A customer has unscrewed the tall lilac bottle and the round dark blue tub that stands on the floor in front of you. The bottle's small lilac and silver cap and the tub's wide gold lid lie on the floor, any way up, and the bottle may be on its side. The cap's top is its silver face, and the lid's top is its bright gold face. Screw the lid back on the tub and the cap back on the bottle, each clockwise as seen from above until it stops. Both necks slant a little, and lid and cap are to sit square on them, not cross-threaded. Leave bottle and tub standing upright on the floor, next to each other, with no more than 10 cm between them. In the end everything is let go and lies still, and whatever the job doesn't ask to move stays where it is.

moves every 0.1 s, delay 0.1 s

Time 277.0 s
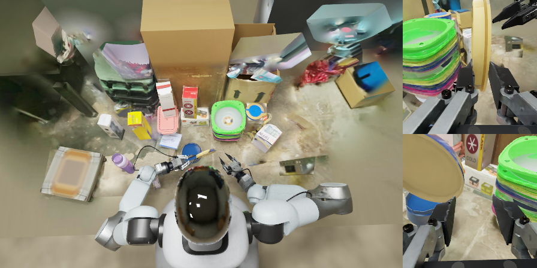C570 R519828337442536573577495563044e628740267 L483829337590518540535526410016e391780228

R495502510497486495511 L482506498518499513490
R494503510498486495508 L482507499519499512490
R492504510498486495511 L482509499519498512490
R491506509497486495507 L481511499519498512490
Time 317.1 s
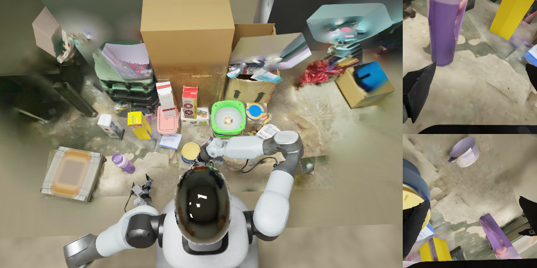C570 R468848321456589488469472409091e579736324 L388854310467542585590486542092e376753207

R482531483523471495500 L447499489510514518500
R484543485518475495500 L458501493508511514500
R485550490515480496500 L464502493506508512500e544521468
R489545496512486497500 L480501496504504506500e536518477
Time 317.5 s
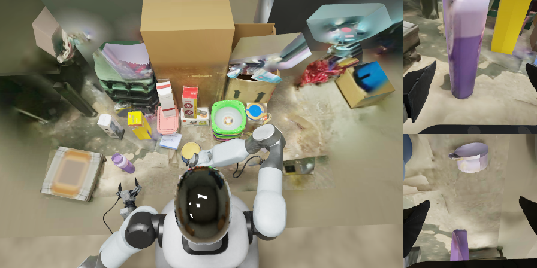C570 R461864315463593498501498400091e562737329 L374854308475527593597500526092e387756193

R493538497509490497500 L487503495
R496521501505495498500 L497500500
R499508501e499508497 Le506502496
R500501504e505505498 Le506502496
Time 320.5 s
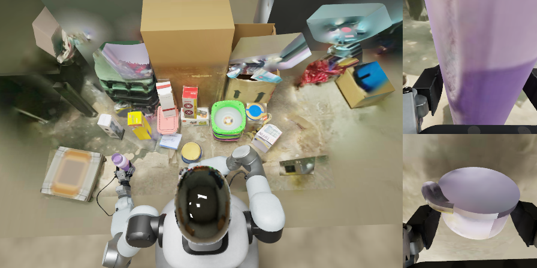C570 R452896314465594501511505401066e548766315 L363869340477530592597501524070e402781210

hold
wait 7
R500488500 L500489500
R500477500 L500478500
R501463501498500503490 L511466499501506500490
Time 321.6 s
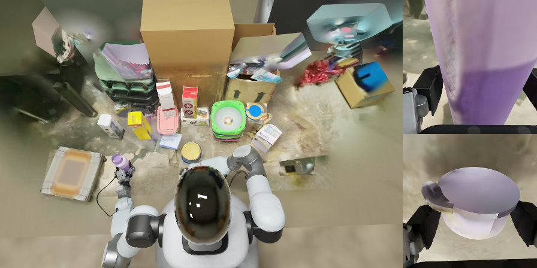C570 R452890313464593500511504401066e553762317 L364866338478533592597501523070e399777207

R503456500496499507490 L521456501503512500490
R512446500493497513490e552475509 L538456496504520500490
R516439498491495518490e563471504 L550459491504526501490e482473481
R521435501490496519490 L554461489504528501490e483474486
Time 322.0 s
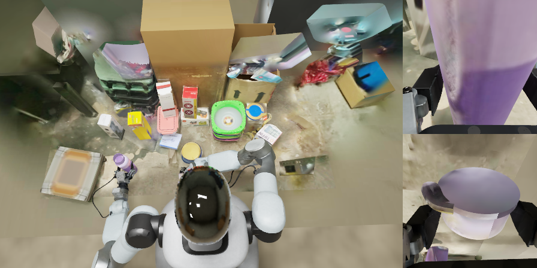C570 R456872313450586490515498401066e567754320 L377854335501531595600500499070e393769201

R519434500490495519490 L553460489504528501490
R519434501490495519490 L553460489504528500490
R520435501491495520490 L555461488504528500490
R520436502491496519490 L555462487504528500490e486485502
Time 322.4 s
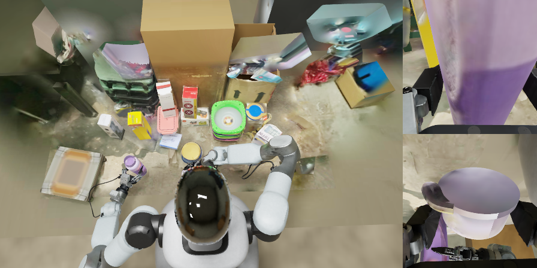C570 R464845312429566474525488404066e588743317 L399840329538527588592501460070e385759198

R519436502491496519490 L556462487504528500490e489490505
R517435503492496519490 L555462488504528500490
R517436503493496519490 L555462488504529501490
R516435502495495519490e523496482 L556462487504529500490
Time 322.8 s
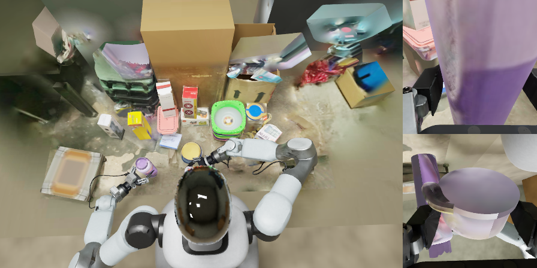C570 R471818311417539461536484408066e601737311 L421828322570525567568503427070e379754202

R515435502496495518490e520498482 L557462486504529500490e489500520
R512435503496496518490 L557463485504529500490e492506522
R511434501497496519490 L556461487505528499490
R509434500499496518490 L556462486504529499490
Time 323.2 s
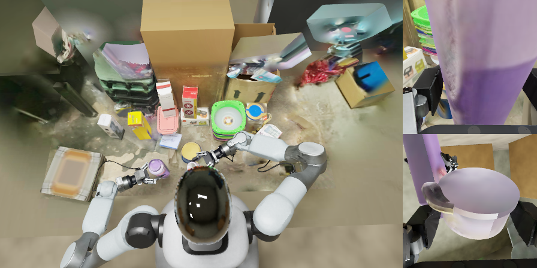C570 R476791311413513453546489412066e608735305 L444815316591523534534506406070e373754213

R508435500500496517490 L556463484504529500490
R507433499501496518490e509507487 L555464484504529500490
R507433499502497518490e508511486 L554464484504528499490
R505434499501497518490 L548468486504524499490e498509549
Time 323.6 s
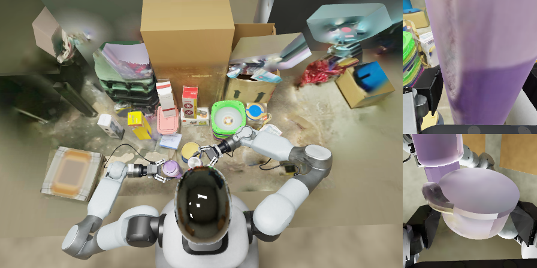C570 R480764310415491449551502414066e611736302 L465802309597523496494509401070e371758229

R504435498502496518490 L542471487504521499490e499506548
R493452492502497514490 L522483492502513500490
R482468486502498511490e490519502 L509492498501505499490
R476488483500498506490e487526501 L501498498e491487508
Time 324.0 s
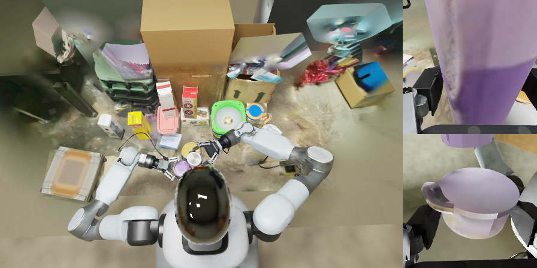C570 R476744307420475445553515417066e610740301 L476796306595522479476511404070e370759242

R475501485 L501497499e488482508
R485503491 L500498499
R496500496 L501497499
R500500500 L501496500
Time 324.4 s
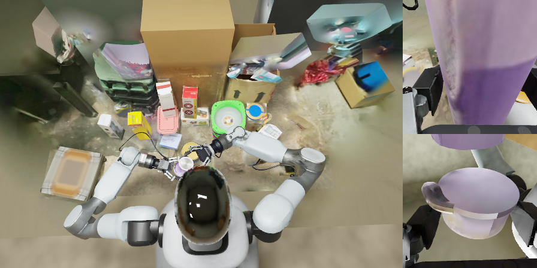C570 R471745304421474445553515417066e607745302 L476796306595523479476511404070e368757243

L501496500
L501496500
L501497500
L501497500
L501496500
L501496500
L501497500
L501497500
L501496500
L501496500
L501497499
L501497499
L501496499
L501496499
L501497499
L501497500
L501497500
L501497499
L501496499
L501496499
L501496499
L501497500
R492504496501499499490 L501497500502500500490
R483509493502498498490 L501497500
R481512492501498498490 L500497499502500501490
R484513494501498498490e488518501 Le492486504
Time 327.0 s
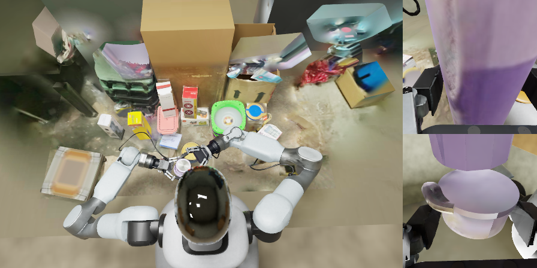C570 R467748301422476442555516418066e604747303 L476796306595524479476512404070e367755244

R491515498e491520495 Le492485506
R496513502 L501499499501500500490
R499513504 L502498499
R499512503 L501498499
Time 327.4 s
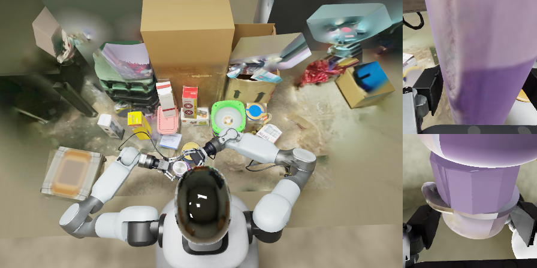C570 R464754301422477441557516419066e600753303 L476796306595524480477513404070e365752245

R499512502e496514493
R499515503e496516491 L501497499e496492506
R499513503 L502497499e495490507
R499510503 L501498500
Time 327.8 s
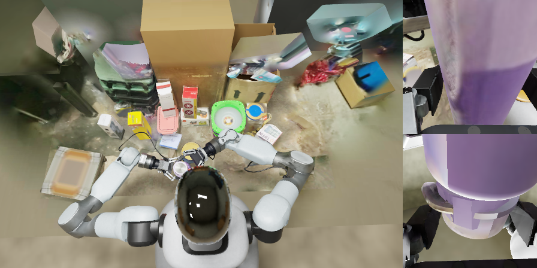C570 R464758302422477442557515419066e599756301 L475796306595524480476513404070e365751245

R499510503 L501497500
R499511502e496512494 L501497500
R499508501e497510494 L501498500
R499504501 L501498500
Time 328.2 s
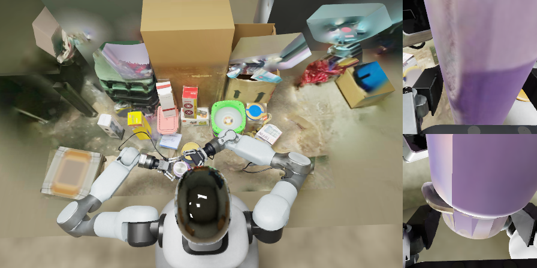C570 R464761302422477441556516419066e598759300 L475796306595525480476513404070e364749246

R500503501 L501497500
R500503501 L501496500
R500503501 L501496500
R500503501 L501496500
R500503501 L502496500
R500503501 L502496500
R500503501 L502497500
R500503501 L501497500
R498504504499504499490 L500498503500496498490
R497505506498507500490 L500499506500492498490
R497506508498510501490 L499500507499489498490
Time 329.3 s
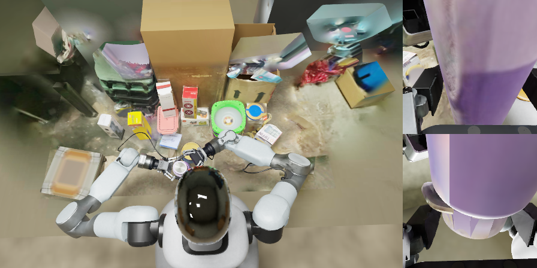C570 R463762304419475447551515415066e599762297 L475797308596523488485513402070e363747244

R496505509498512502490e507515477 L499500508499487497490
R496505509497512501490e507518473 L498500509499487497490
R496505509496512501490 L498500508499487497490
R496505510497512501490 L498500509499486497490
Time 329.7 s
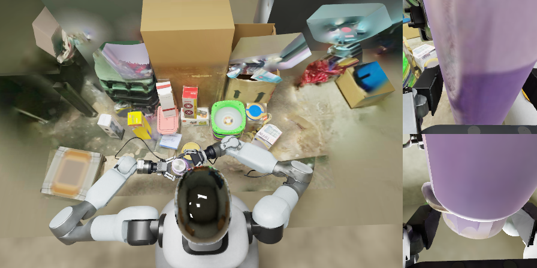C570 R461764309412472463535513407066e601766289 L473798313598520508505511401070e361741239

R496506510497512501490 L498501508498486497490
R496505510497512501490e503515474 L498500508498487497490
R496505509497512500490e501517471 L498500508499487497490
R496505510497512500490 L498499509499487497490
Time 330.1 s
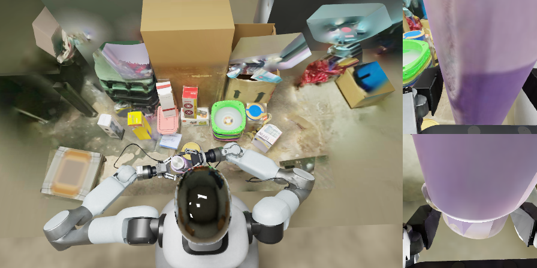C570 R458765313407470480518510402066e603769281 L472800317595518527526507404070e360736235

R497505510497511500490 L498500508499488498490
R498504508497510500490 L499499507500489498490e501500488
R498504507498509500490e498512477 L499498506500491498490e503503487
R498503507498508500490e496514476 L500498507500491497490
